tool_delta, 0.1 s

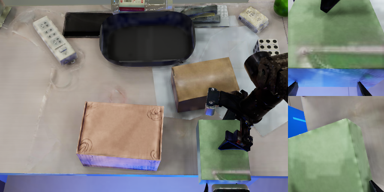R 167 757 270, -46 85 -25, 22 38 90, 88. L 149 788 146, 3 46 89, 100 -1 -3, 67. Camera 851, -4 89 45, 100 4 0

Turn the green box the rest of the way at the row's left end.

R523446462515503521500 L579472501492507501499
